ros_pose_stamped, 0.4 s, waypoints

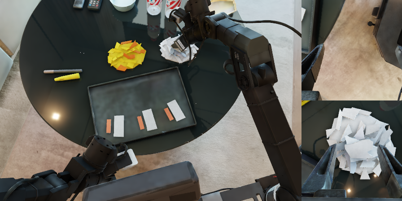R 574 -226 76, 44 26 -86, 51 -86 0, 56. L 174 91 102, 7 -34 -94, -98 -20 0, 99. Camera 103 6 819, 34 -9 -94, -25 -97 0
right_pose: {position: {x: 0.5745, y: -0.2257, z: 0.0764}, orientation: {x: -0.931, y: -0.253, z: -0.255, w: 0.070}}
right_gripper: {position: 0.0555}
left_pose: {position: {x: 0.1743, y: 0.0909, z: 0.1022}, orientation: {x: 0.762, y: -0.623, z: 0.137, w: 0.112}}
left_gripper: {position: 0.0990}

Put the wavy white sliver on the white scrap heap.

right_pose: {position: {x: 0.5639, y: -0.2665, z: 0.1001}, orientation: {x: -0.947, y: -0.187, z: -0.258, w: 0.047}}
right_gripper: {position: 0.0562}
left_pose: {position: {x: 0.1747, y: 0.0907, z: 0.1022}, orientation: {x: 0.762, y: -0.623, z: 0.137, w: 0.115}}
left_gripper: {position: 0.0995}
